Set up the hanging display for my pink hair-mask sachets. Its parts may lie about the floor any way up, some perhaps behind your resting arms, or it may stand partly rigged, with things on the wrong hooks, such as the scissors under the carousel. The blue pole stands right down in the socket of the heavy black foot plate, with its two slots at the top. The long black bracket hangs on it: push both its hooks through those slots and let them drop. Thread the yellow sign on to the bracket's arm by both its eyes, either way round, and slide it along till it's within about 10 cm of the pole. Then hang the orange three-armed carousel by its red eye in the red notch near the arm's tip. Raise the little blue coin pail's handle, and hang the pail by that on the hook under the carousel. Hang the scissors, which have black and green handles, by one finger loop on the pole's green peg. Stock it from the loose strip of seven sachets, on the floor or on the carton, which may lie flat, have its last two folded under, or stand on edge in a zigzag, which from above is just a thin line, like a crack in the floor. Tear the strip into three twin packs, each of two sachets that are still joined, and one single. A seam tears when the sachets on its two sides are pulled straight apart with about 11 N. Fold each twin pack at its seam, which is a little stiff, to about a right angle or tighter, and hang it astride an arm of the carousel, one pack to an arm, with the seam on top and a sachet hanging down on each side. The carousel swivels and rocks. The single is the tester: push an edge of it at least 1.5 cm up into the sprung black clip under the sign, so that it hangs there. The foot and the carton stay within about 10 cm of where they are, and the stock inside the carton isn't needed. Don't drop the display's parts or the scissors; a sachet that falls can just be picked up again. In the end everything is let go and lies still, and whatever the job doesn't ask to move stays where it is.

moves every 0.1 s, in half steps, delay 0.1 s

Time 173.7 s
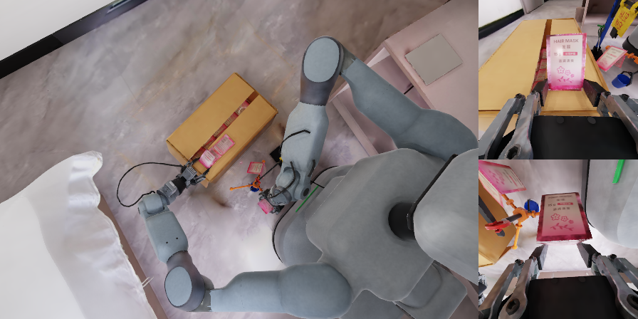C583 R526755232481595475568494427059e552642332 L464766281561552560571498429059e469675180

R497568503 L496508489
R494560508 L496508489
R493548506e519560506 L496508489
R494540504e524560511 L496508489
R495536502 L496508489
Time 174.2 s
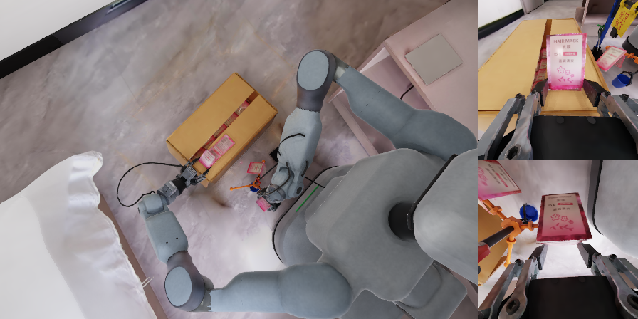C583 R525769233481595474568493427059e554655333 L464766281561552560571498429059e469675180

R495528502 L496508489
R497522503 L496508489
R496516500e514526504 L496508489
R496514498e515530505 L496508489
R496516500 L496508489
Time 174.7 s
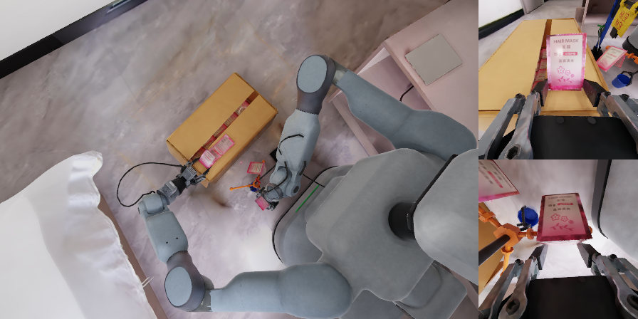C583 R524775234482595474567493426059e557663333 L464766281561552560571498429059e469675180

R496516500 L496508489
R497516503 L496508489
R498510499 L496508489
R496504498 L496508489
R496502498 L496508489
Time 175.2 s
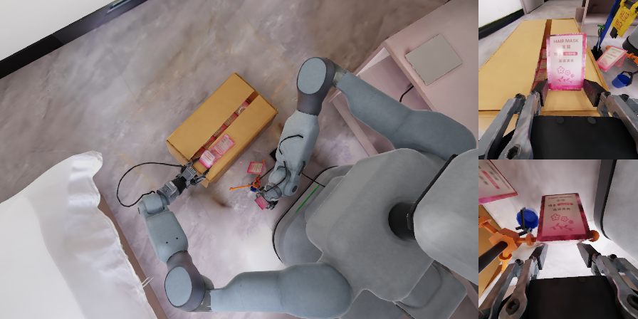C583 R524778234482595474567493426059e558666333 L464766281561552560571498429059e469675180

L496508489
L496508489
L496508489
L496508489
L496508489
L496508489
L496508489
L496508489
L496508489
L496508489
R497504497 L496508489
R494510495 L496508489
R493512501505500504490 L496508489
R491512509510500507490 L496508489
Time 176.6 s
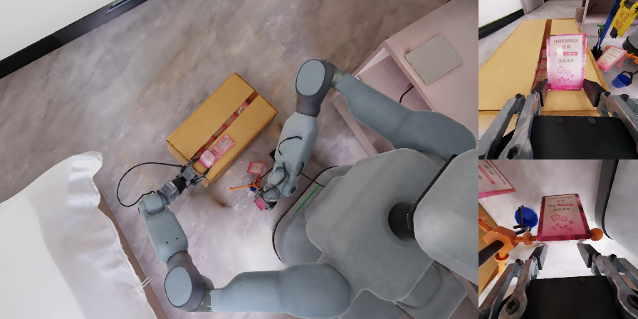C583 R522780234481595474567493426059e558667332 L464766281561552560571498429059e469675180

R496512509510498507490e503522493 L496508489
R498506504e509520500 L496508489
R499506506505502502490 L496508489
R492508514508502506490 L496508489
R495510511510500507490 L496508489
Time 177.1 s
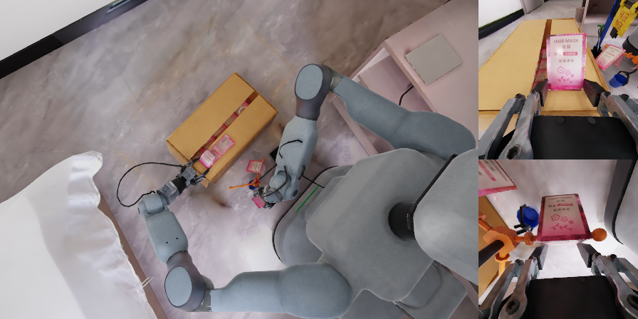C583 R521782236476595481567502426059e558670331 L464766281561552560571498429059e469675180

R497506507507500503490 L496508489
L496508489
Re505508502 L496508489
Re507508503 L496508489
L496508489
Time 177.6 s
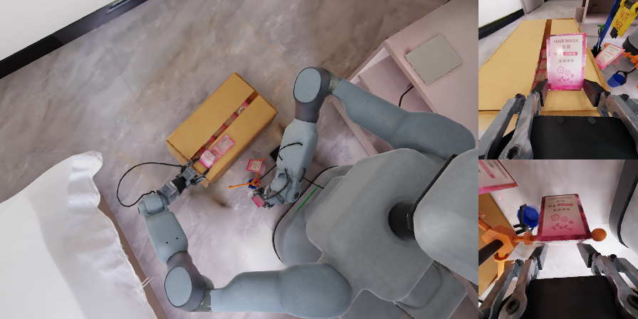C583 R520783236474595485567506426059e557672329 L464766281561552560571498429059e469675180

L496508489
L496508489
L496508489
L496508489
L496508489
L496508489
L496508489
L496508489
L496508489
R500500500500500500517 L496508489
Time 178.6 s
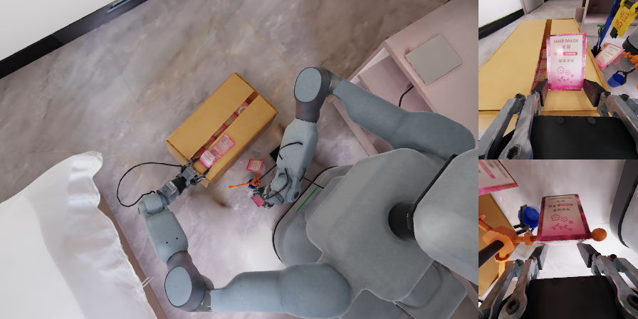C583 R520783237474595485567506426059e558672330 L464766281561552560571498429059e469675180

R500500500500500500517 L496508489
R500500500500500500515 L496508489
R500500500500500500505 L496508489
L496508489
L496508489
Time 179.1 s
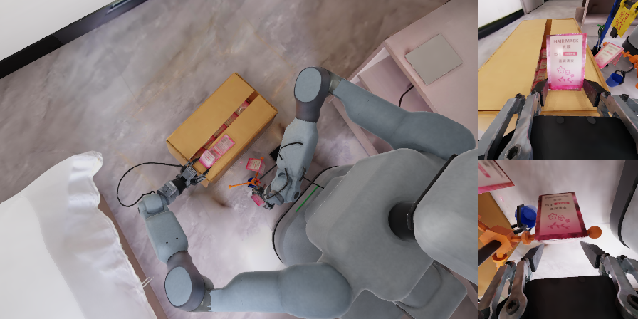C583 R520783237474595485567506426074e558672330 L464766281561552560571498429059e469675180

L496508489
R497486497 L496508489
R494470493 L496508489
R500442489 L496508489
R506422487 L496508489
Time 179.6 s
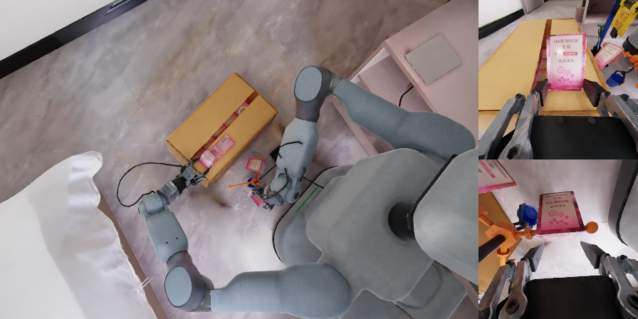C583 R520779236474596485566506426074e557670330 L464766281561552560571498429059e469675180

R510402487497498503500 L496508489
R509394489495498506500e491428520 L496508489
R506386492494496508500e494412524 L496508489
R502382496493496510500 L496508489
R487392520487496514500 L496508489
